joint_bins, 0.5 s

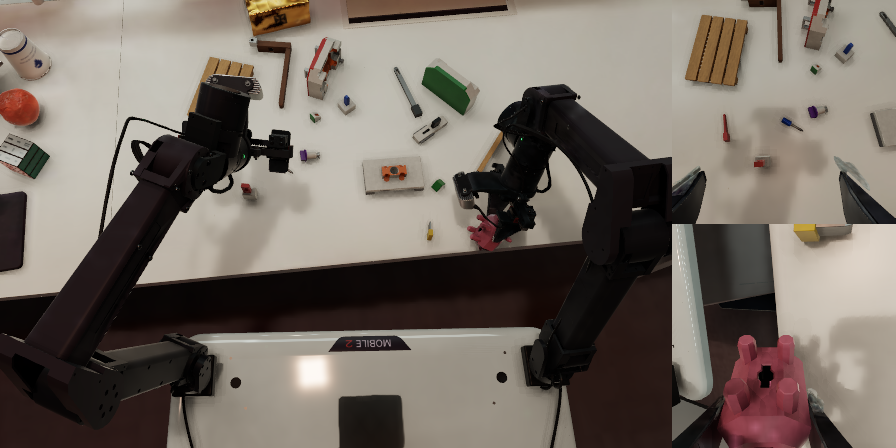R joints 6 112 79 -84 -14 -84, 241 -238 62, -49 19 -85, 86 -1 -50, 48. L joints -24 76 74 -49 -10 -11, 342 191 217, 59 -9 -80, -14 -99 0, 88. Camera -36 55 902, 33 0 -95, -3 -100 -1

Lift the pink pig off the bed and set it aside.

145 127 136 119 188 171 15 128 128 128 128 128 128 255
